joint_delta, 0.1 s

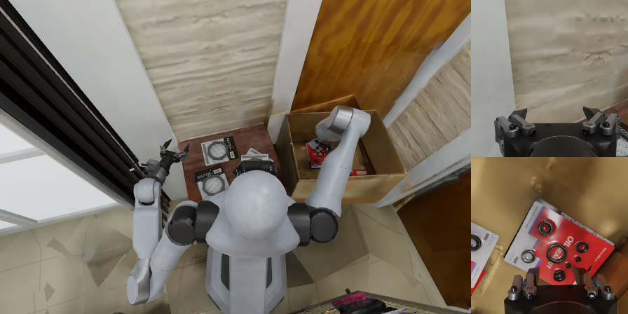R joints -130 -71 28 80 32 5 -24, 525 -436 -118, 16 -24 -96, 82 58 -1, 54. L joints 100 -62 -72 -135 -42 35 21, 415 324 155, 92 -27 -29, -27 -96 3, 90. Camera -176 34 1165, 45 2 -89, 2 -100 -2

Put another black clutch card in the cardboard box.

R592504493557496515469502
